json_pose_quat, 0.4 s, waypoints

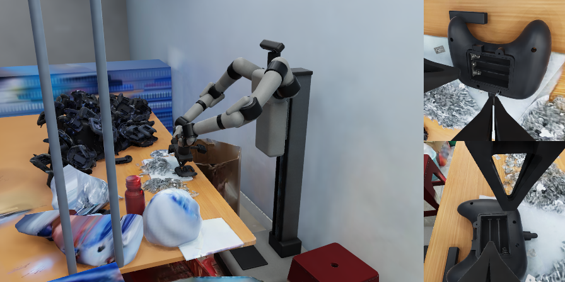R 425 -72 56, 1 84 -54, 100 -1 0, 0. L 446 -18 64, 2 -39 -92, 0 92 -39, 1. Camera 933 1689 832, -33 -88 -34, -94 35 0
{"right": {"position": [0.425, -0.072, 0.056], "rotation": [0.337, -0.624, -0.618, -0.341], "gripper": 0.000}, "left": {"position": [0.446, -0.018, 0.064], "rotation": [0.009, -0.003, 0.980, -0.197], "gripper": 0.001}}

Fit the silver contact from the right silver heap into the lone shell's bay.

{"right": {"position": [0.425, -0.071, 0.049], "rotation": [0.337, -0.624, -0.618, -0.340]}, "left": {"position": [0.444, -0.019, 0.061], "rotation": [0.006, 0.002, 0.980, -0.201], "gripper": 0.000}}
